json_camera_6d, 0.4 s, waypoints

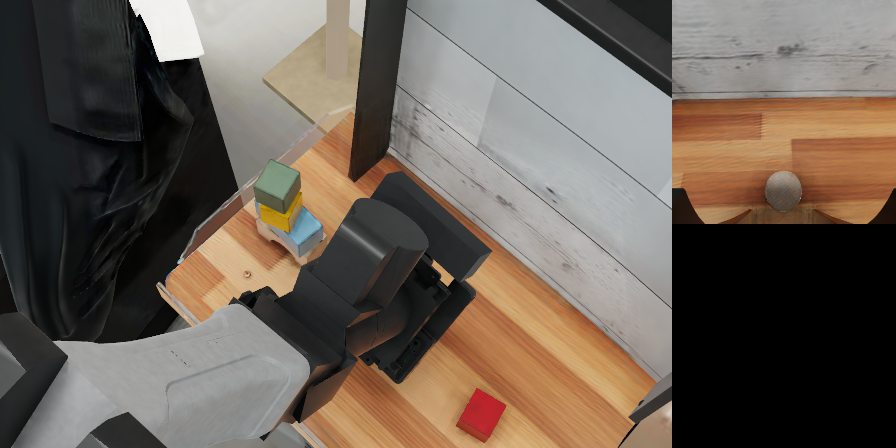R 54 82 792, 49 -13 86, 70 65 -30, 50. Camera 773, 0 -41 -91
{"arm": {"position": [0.054, 0.082, 0.792], "rotation": [0.521, -0.745, -0.416, 0.696, 0.653, -0.299], "gripper": 0.050}}

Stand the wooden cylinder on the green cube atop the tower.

{"arm": {"position": [0.072, 0.064, 0.795], "rotation": [0.490, -0.744, -0.454, 0.708, 0.643, -0.291], "gripper": 0.051}}
